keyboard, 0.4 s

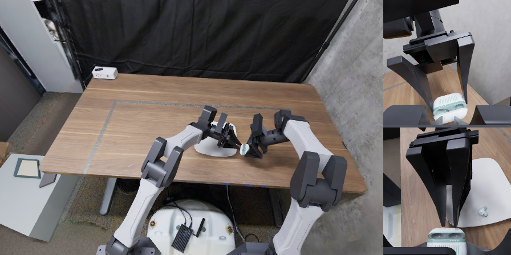R 272 726 454, -71 68 18, 29 4 96, 58. L 231 724 473, 92 10 -37, -39 20 -90, 18. Camera 826, 3 78 62, 100 -3 0

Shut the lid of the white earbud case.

R> a1 r1 w1 q1 x10 L> d1 x1
